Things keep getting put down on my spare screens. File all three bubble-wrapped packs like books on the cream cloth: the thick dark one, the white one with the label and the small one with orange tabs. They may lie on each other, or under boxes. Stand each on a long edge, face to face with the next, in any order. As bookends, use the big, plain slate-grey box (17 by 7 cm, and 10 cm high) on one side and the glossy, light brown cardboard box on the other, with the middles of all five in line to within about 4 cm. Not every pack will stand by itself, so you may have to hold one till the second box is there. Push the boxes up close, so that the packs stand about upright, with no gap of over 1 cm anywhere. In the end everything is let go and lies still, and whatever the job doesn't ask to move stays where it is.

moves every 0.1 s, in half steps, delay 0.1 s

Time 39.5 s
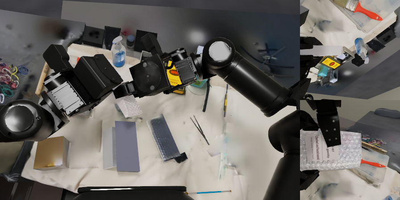C569 R497664312424562482554576535078e600616277 L493659322541575552564436542017e391611259

R500500500500500500528
R500500500500500500524
R500500500500500500509
hold
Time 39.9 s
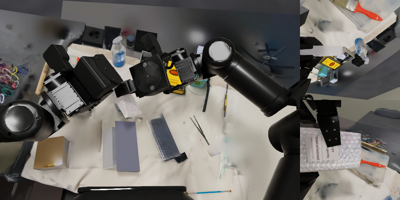C569 R497664312424562482554576535105e600616277 L493659321541575552564436542017e391611259

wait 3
R509494501
R517486504
R543472507501502498500 L497500491498502503490
R566464509502502494500 L492500483497506508490
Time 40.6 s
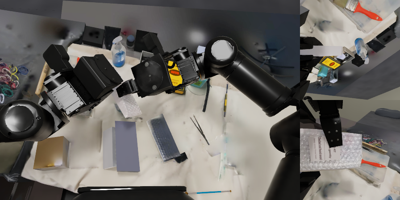C569 R500662311424563481554576535105e602615276 L493659321541575552565436542017e391611259

R582496487506504476500 L481496459493514519490
R586530463511504462500 L471494441490520530490
R578560438508502455500 L467490429490524534490e487482487
R568568435509502453500 L466492421488528537490e490486489
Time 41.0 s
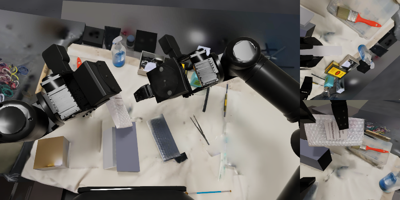C569 R516664308438577487569562537105e610609270 L488659312533584543578450537017e389607258

R563574429509502453500 L466494421488528537490
R561574428508502455500 L466498421487528539490
R559574426508502455500 L466530423488526537490
R559574426506502454500 L468560424489526536490
